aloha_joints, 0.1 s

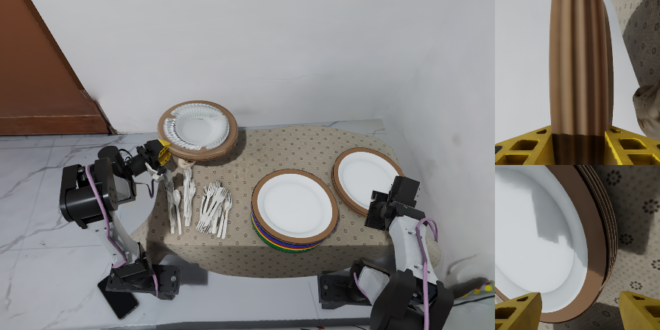R joints -19 59 31 -34 -5 84, 231 -377 84, 47 -8 -88, -86 19 -47, 54. L joints 20 104 30 63 66 99, 381 288 138, 69 -72 -8, -7 4 -100, 29. Camera -159 19 965, 51 1 -86, 5 -100 2
[0.344, 1.819, 0.529, 1.094, 1.145, 1.731, 0.31, -0.338, 1.026, 0.544, -0.599, -0.080, 1.463, 0.57]

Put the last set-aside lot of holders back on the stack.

[0.344, 1.819, 0.529, 1.094, 1.145, 1.731, 0.00, -0.315, 1.080, 0.475, -0.468, -0.067, 1.488, 0.58]
